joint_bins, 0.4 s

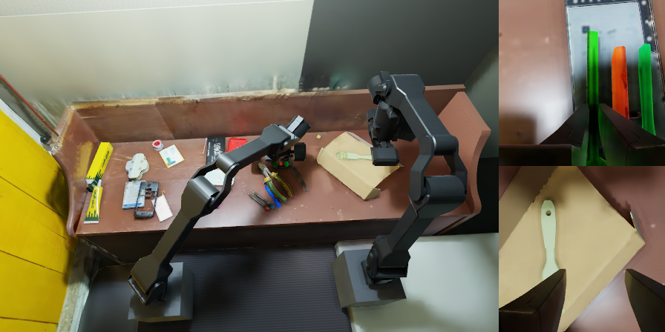R joints -3 102 92 -83 10 99, 312 -355 158, -6 -17 -98, -98 20 2, 40. L joints -49 144 123 -50 -20 -41, 410 -71 26, 46 -1 -89, -7 -100 -2, 5. Camera -138 41 854, 52 -2 -85, -7 -100 -2

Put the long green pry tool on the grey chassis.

128 128 128 128 128 128 119 128 128 129 128 129 129 54
